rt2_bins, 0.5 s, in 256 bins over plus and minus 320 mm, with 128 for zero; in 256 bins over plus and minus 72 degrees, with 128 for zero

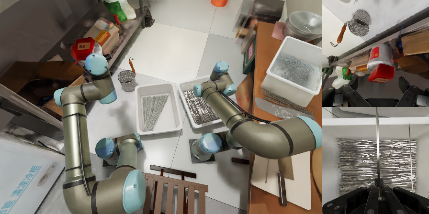R 366 -377 169, 0 0 -100, 98 19 0, 5. L 411 309 513, 70 35 -63, -50 87 -7, 88. Camera -189 -9 1101, 46 -2 -89, -5 -100 0

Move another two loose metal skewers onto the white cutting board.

0 111 109 162 128 128 99 255 128 128 128 128 128 128 0
